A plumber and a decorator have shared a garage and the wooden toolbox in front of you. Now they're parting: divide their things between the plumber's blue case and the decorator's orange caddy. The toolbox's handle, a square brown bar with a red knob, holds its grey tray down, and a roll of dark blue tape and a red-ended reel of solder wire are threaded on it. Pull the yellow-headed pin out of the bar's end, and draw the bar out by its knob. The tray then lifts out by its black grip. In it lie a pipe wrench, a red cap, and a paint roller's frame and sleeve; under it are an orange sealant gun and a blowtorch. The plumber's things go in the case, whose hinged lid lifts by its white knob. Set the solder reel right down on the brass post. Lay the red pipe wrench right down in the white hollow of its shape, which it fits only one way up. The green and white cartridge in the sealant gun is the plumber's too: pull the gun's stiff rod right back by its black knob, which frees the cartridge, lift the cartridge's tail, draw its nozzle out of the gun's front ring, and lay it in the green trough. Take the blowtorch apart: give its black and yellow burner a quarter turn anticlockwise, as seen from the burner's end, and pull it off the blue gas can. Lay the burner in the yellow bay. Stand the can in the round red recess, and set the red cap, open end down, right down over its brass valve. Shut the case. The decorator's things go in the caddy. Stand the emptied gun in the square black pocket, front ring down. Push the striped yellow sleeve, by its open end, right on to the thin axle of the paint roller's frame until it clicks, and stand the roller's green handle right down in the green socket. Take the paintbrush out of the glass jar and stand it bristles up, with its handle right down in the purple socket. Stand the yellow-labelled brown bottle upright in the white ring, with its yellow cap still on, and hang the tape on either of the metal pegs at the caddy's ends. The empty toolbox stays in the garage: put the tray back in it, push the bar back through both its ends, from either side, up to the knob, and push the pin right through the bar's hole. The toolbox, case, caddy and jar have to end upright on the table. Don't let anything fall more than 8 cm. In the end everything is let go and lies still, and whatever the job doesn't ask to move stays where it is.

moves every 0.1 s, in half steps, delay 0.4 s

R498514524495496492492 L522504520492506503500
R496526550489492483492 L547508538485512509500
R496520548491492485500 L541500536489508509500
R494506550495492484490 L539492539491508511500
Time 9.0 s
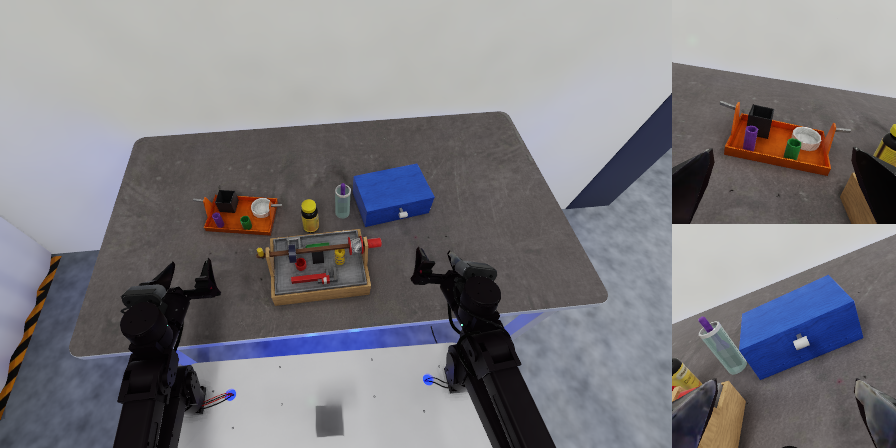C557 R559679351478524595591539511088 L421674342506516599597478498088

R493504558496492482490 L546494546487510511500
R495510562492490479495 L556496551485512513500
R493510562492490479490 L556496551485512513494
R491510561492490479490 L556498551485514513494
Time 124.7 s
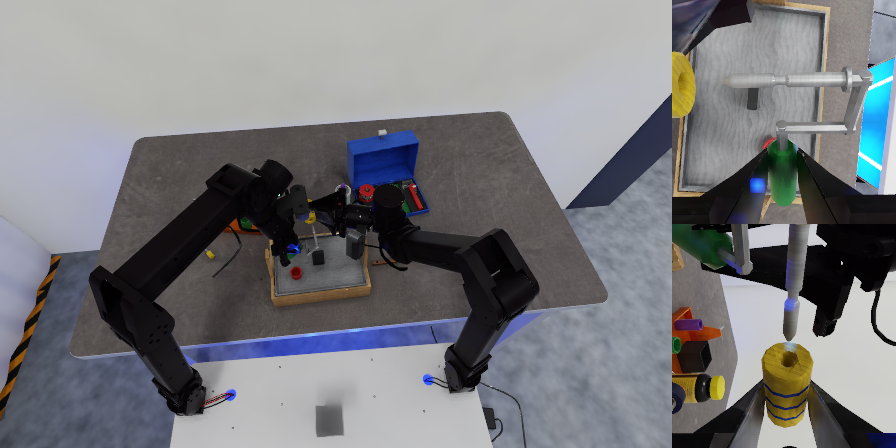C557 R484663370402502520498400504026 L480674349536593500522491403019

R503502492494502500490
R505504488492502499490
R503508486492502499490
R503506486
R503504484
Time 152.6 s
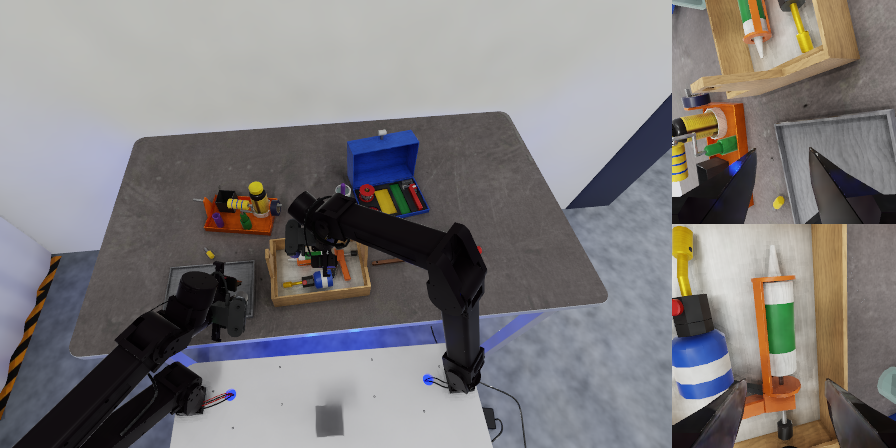C557 R491699363490596527494472596051 L447689332524570567487571431034

R504502500 L538468501546496504500
R504502500 L538464503546496504500
R504504500 L538464501546498504500
R504504500 L540460501546500504505
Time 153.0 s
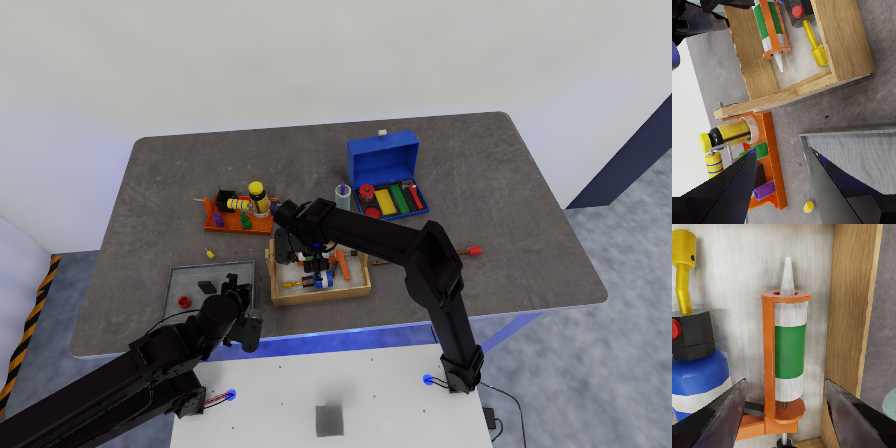C557 R488703363496596526488473596051 L453688330522557579479582447034

R504504500 L542458501546500504505
L540456503544500502500
L534456505538500499500
L528458504530500496500
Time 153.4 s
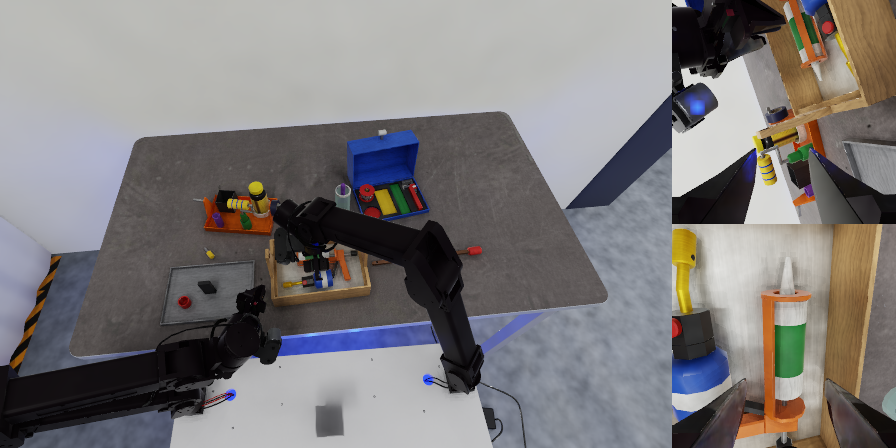C557 R488703363497596526488474596051 L460686329521539590472590467034

L522462504524500496500
L516468503520500498500
L512472503516498497500
L510474501514498495500
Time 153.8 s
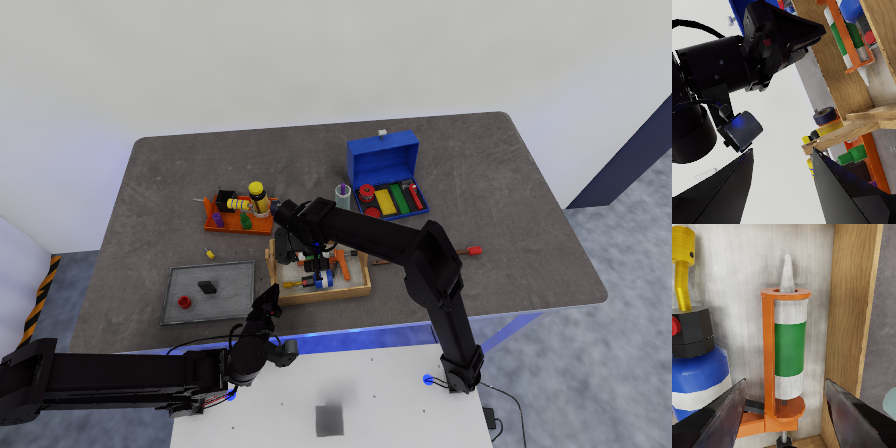C557 R489703363497596526488474596051 L469681329522515596464593494038

L508476501514498495500
L508478503514498495500
L506480502512498495500
L500482500506498495500
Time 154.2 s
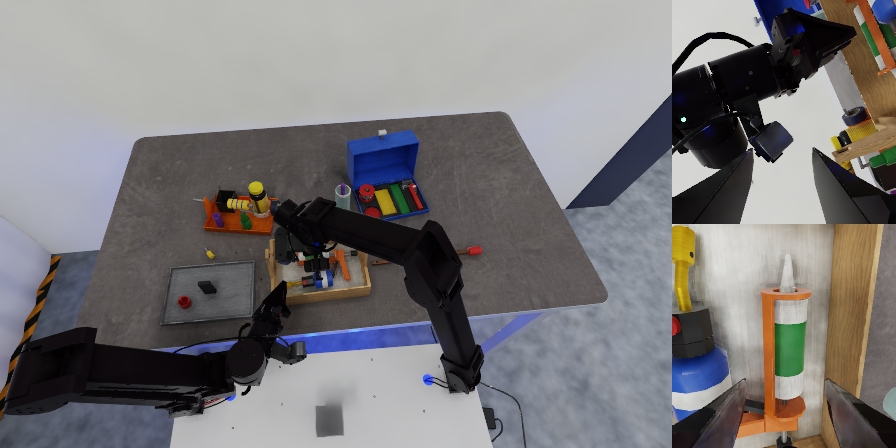C557 R489703363497597526488474596051 L473678330524505597461592505038

L496486500502498494500
L496492500
L498494500
L498494500
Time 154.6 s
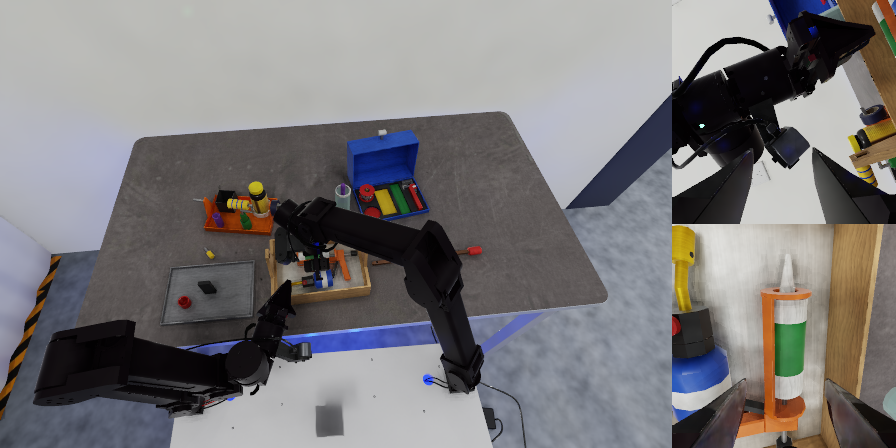C557 R489703363497597526488474596051 L475676330524498597459591511038

L496494502
L496494502
L498496502
hold
